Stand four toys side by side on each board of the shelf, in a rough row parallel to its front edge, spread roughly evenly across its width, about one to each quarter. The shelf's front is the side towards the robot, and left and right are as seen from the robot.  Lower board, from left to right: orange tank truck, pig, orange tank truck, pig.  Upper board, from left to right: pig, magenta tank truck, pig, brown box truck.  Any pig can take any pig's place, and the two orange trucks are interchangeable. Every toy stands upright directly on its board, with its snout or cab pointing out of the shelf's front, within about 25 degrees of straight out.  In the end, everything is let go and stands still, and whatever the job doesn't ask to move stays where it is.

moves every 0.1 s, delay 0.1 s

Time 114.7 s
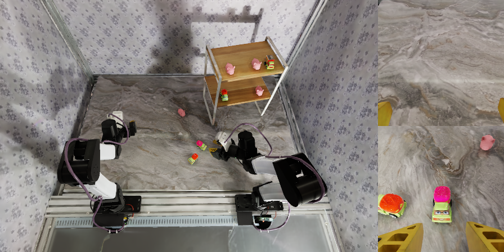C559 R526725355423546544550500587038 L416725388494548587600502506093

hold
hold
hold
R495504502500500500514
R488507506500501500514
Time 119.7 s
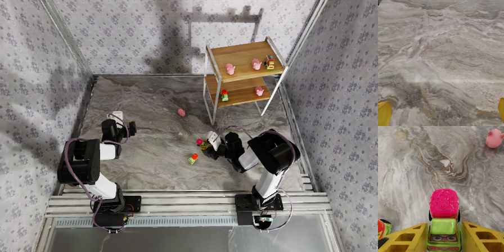C559 R517730361424544548553499585029 L416725388494548587600502506093

R525450505496509499500
R531453505494512499490
R534457506492514499490
R536460508490516499504
R536459509490518499500
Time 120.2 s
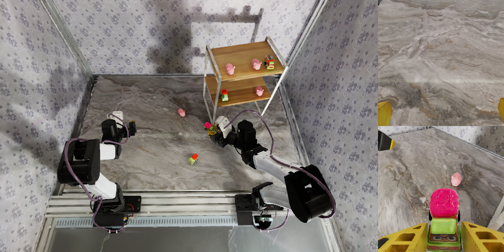C559 R525703367429536561564495577029 L416725388494548587600502506093

R536455509491519499490
R536453509492520500490
R537452510492522500504
R537452510492522500500
R538450510492522499490
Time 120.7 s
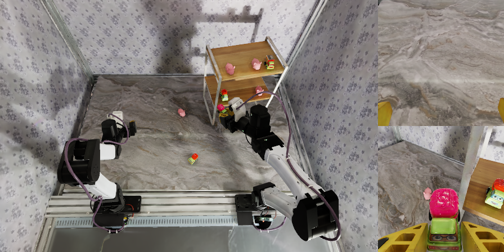C559 R537680374444536575580497560029 L416725388494548587600502506093

R539449509492522499490
R539451510491522499504
R539457510490521499500
R539461511489520499490
R538463510490518499490
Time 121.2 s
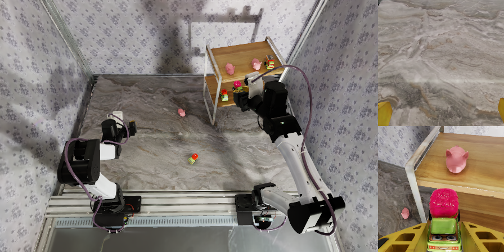C559 R549653382464537586592498539029 L416725388494548587600502506093

R531470511491515499504
R525479512491512499500
R516493508492509500490
R511502505493506500490
R507506501494505500504
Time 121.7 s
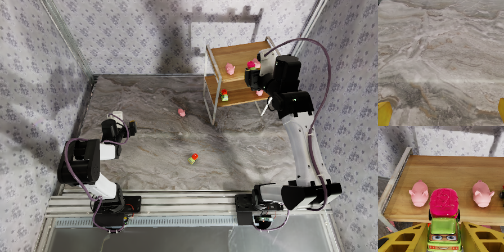C559 R558640390477542588597499525029 L416725388494548587600502506093

R506502501496504500500
R506498499498504500490
R505498497499503501490
R505498496499503501504
R504498496
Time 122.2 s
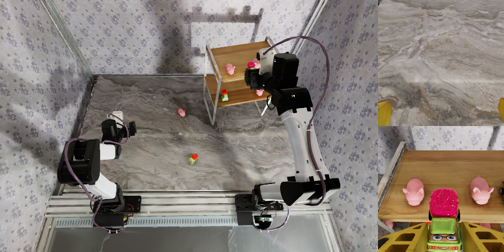C559 R558641391479545587597500523029 L416725388494548587600502506093

R504498496
R504498496499502500490
R504498496
R504497496500502500504
R504498496
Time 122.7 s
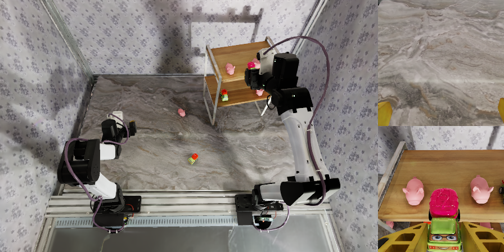C559 R558641391479546587597500523029 L416725388494548587600502506093

R504498496500502500490
R504498496
R504498497500502500504
R504498496
R504498496
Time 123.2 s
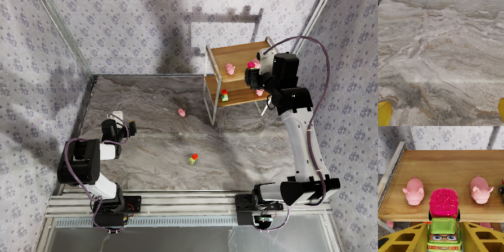C559 R558641391479546587597500523029 L416725388494548587600502506093

R504498496500502500490
R504498496
R504498496500502500504
R503498496
R503498497500501500490
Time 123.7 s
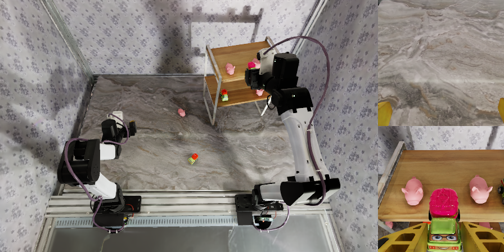C559 R559641391480546587597500522029 L416725388494548587600502506093

R502498497
R502497497500501501504
R501497497
R502497497500501500490
R502497497
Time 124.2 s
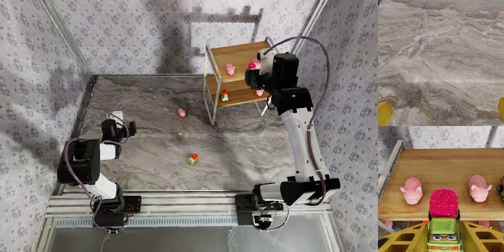C559 R559642391481546586598500522029 L416725388494548587600502506093

R501496497501500500504
R501495497
R501496497501500500490
R499497506
R497498515501499500504
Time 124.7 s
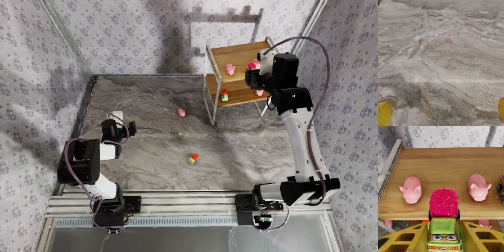C559 R559642391481547586598500521029 L416725388494548587600502506093

R495501527
R493506537501498500490
R492509539502497500490
R492506536503497501504
R493499527505497501500
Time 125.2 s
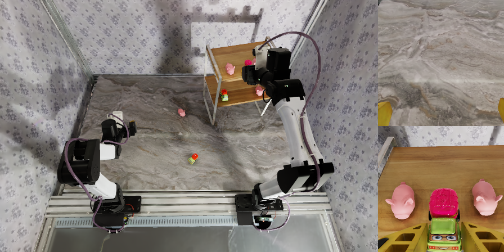C559 R558647401481550584598500521029 L416725388494548587600502506093

R494498520506497501490
R494500514507497501490
R494504512506497501504
R494511510503497500500
R494512508502497500490
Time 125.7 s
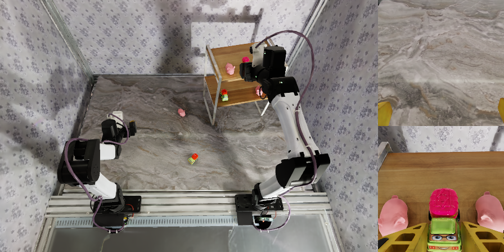C559 R557649407481548586598500521029 L416725388494548587600502506093

R495510507502497500490
R495512506502497500504
R495513505501497500500
R495513504501497500490
R495508503502497500490
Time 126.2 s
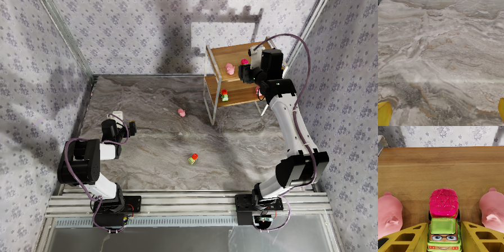C559 R557653408481548586598500521029 L416725388494548587600502506093

R495505502502497500504
R495503502502497500500
R495502501502497500490
R495502501502497500490
R495503501502497500504
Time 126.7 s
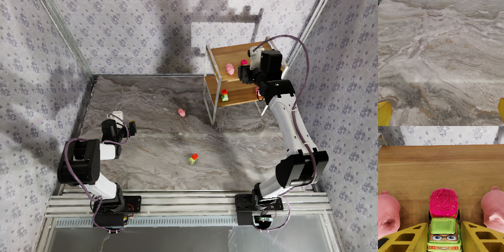C559 R557654409481547586598500521029 L416725388494548587600502506093

R495503501501497500500
R495503500501497500490
R495503500501497500490
R495503500501497500504
R495503500501497500500
